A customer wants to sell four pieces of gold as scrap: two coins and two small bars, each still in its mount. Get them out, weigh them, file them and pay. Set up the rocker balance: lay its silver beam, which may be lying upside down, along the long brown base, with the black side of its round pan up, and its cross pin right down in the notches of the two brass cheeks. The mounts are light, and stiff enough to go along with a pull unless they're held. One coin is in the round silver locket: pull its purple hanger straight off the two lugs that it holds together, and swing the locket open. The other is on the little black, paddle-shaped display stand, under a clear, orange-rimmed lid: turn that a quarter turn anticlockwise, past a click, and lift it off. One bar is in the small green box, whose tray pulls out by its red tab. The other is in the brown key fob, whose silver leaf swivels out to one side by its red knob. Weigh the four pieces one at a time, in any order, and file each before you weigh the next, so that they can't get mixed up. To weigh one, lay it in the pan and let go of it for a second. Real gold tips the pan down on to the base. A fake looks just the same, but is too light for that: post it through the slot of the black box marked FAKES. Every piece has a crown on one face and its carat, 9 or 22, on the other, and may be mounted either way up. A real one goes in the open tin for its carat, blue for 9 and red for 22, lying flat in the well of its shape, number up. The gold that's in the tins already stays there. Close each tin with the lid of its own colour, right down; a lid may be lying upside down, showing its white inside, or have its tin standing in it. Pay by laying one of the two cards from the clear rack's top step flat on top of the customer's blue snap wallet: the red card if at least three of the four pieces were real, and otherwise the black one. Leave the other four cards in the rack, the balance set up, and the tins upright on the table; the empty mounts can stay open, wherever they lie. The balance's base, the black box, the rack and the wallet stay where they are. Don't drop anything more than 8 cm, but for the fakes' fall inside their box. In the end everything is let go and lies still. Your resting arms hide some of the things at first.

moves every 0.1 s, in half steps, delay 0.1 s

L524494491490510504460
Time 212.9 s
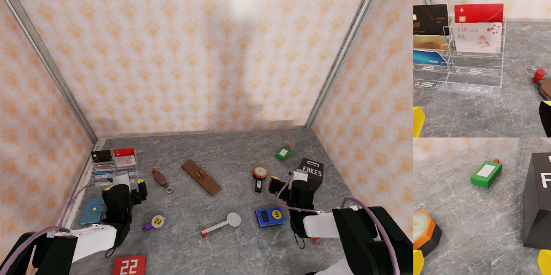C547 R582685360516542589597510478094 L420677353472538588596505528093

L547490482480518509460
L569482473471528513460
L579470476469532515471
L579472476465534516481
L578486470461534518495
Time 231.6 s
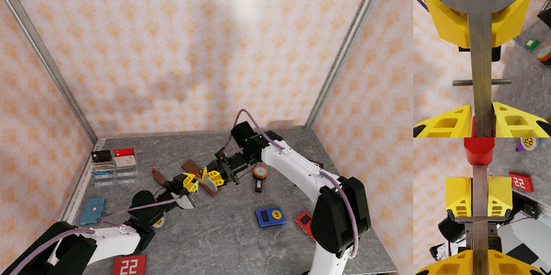C547 R497642333412538470547579461012 L490649342573494568544580459024

R498492500 L479504479
R510496510506496500500 L462504462
R521498521512494497500 L454504450
R518510533523488489500 L459502446490496502500
R514532543531486481500 L466504448478494503500
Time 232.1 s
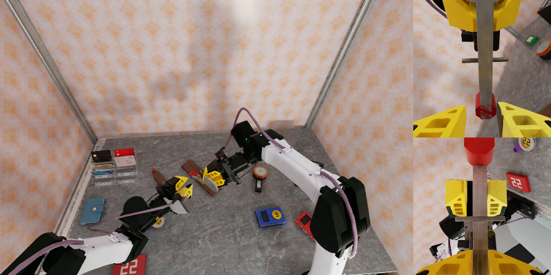C547 R498640334414540470549581467012 L483649336571494570545580460025

R512558549535484476500 L474508455466488504500
R512570545537482472500 L474522463454482506500
R508568546539480470500 L476546467441478509500
R506566548543480470500 L473558471435476511500
R504564546543478470500 L473552473435474511500
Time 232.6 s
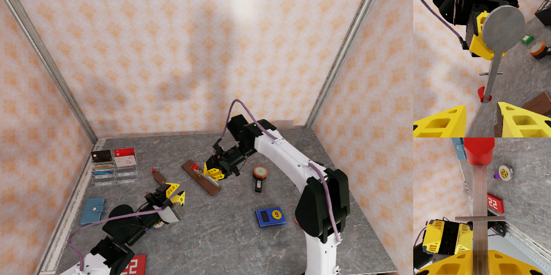C547 R499648343423559475562578492012 L478646327567507574548572450025

R500566542543478470500 L471536473439474511500
R498568544543476470500 L471528473445474509500
R500570546543478470500 L469528471449474510500
R500570552545478470500 L475528479464480508500
R499568556547478470500 L481522485476486507500
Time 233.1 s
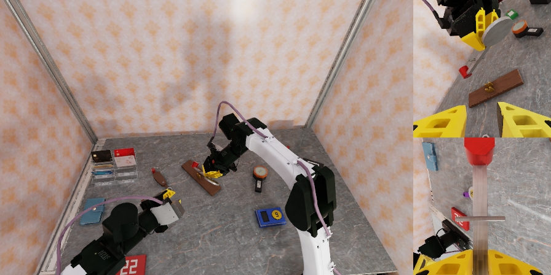C547 R499658348438576483574565518012 L475649322557531576552558437025

R495564564551478470500 L486512493486490505500
R493562570553478473500 L492498496494494502500
R493562572553478473500 L496486498
R492562574553478473500 L500482498
R492566574553478471500 L500480498
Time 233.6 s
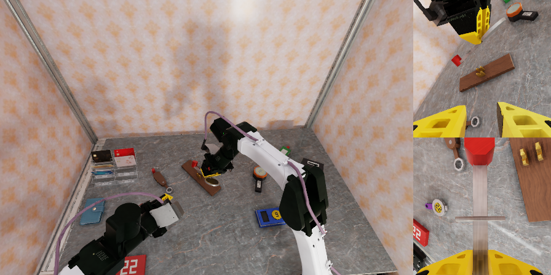C547 R498667355452588498579544543012 L473652322554537576552556435025

R495572572551478470500 L500486498
R495578570552478468500 L498494500
R497578566548480468500
R499566558539486474500
R497556554535488478500
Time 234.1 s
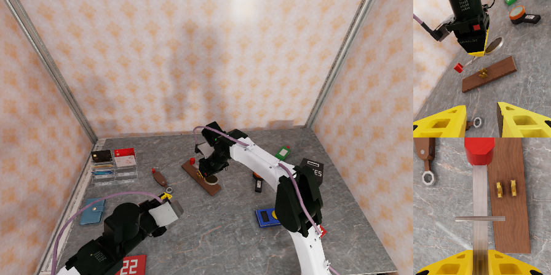C547 R497675363464592516577519561012 L473650321553536576553556436025

R500550552531490481500
R498550550529490483500
R496550544525492485500
R496546536519494487500
R497544530515496489500
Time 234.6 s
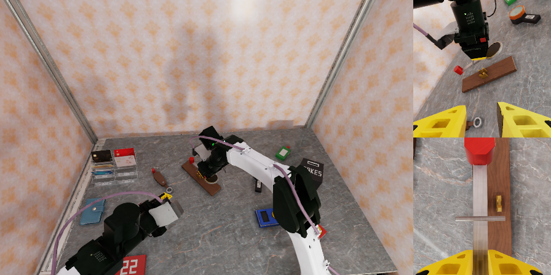C547 R497679367469592525574507567012 L473650321553536576553556436025

R497544528512498491500
R497546526508500492500
R497548524508500492500
R497544522506500494500
R499538520506500494500
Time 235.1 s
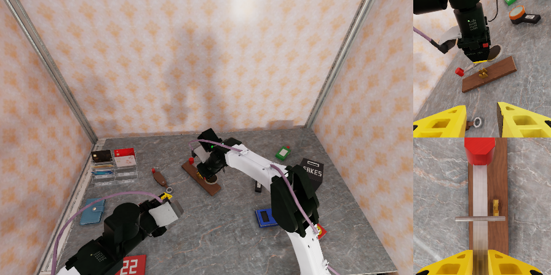C547 R497682368470591527574504567012 L473650321553536576553556436025

R497534520506500494500
R497532520506500494500
R499532520506500494500
R499532518506500494500
R499528514504500494500
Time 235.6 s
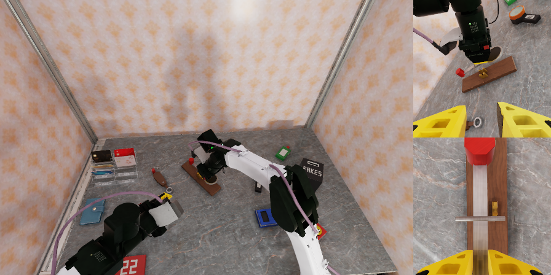C547 R497684369470591529574503567012 L473650321553536576553556436025

R500518510
R500504506
R498494504
R498492504
R498492502
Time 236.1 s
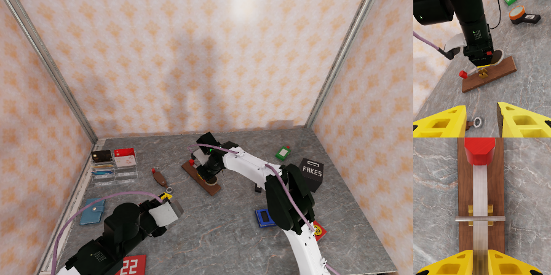C547 R497687370472591530574500567012 L473650321553536576553556436025

R498494500
R498494500
R498494500
R500494500
R500494500
R500494500
R500500500502500502500
R502504502502500504500
R502510500
R504514498
R504512498
R502510500
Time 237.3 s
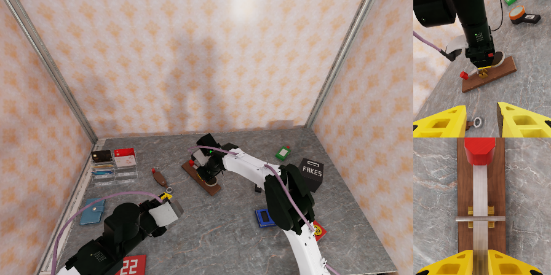C547 R497689370472591530574500568012 L473650321553536576553556436025

R502506500
R504506500
R504504498
R504504498
R506504498
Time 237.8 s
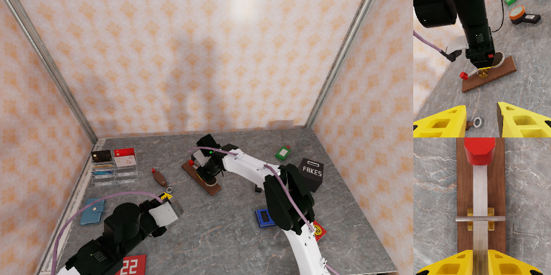C547 R497689371471591531574500568012 L473650322553536576553556436025

R506506496
R506504498
R504498500
R500492502
R500492502
R500492500
R498492500
R498494500
R500498500
R500502500
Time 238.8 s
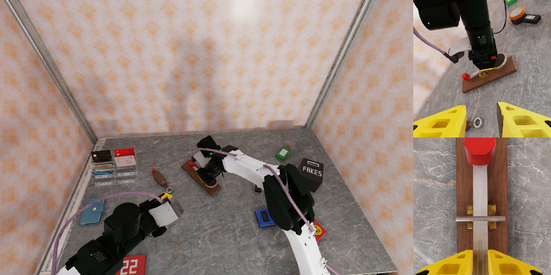C547 R497691370471591530574501568012 L473650322553536577553556436025

R500508500
R500510500
R500510502
R500512502
R500516500
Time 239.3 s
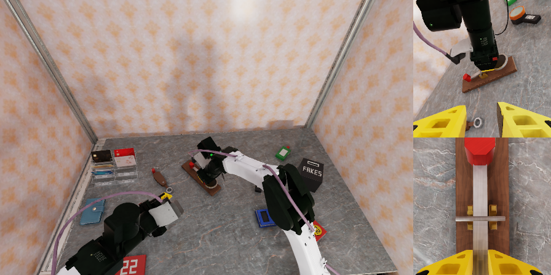C547 R497692370471591531573501568012 L473650322553536577553556436025

R500520500
R500516498
R500514498
R500512498
R500512498
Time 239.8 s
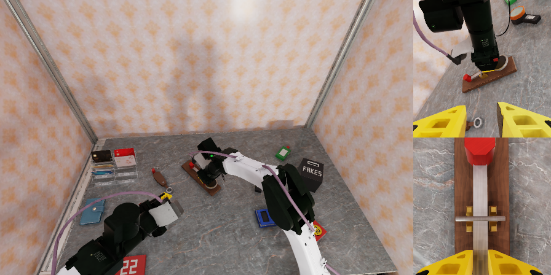C547 R497693370471590531574501568012 L473650322553536577553556436025

R500512498
R500512498
R500512498
R500512498
R500512498
R500510498
R500510498
R500510498
R502510498
R502504498
R502498498
R502490498
R502484498
R502478498
R502472498
R502472498
R502472500
R500472502
R500474502
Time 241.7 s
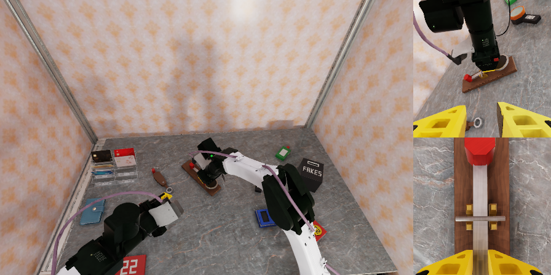C547 R497693370471591530574501568012 L473650322553536577553556436025

R500476502
R500484502
R502488502
R500488504
R500490504
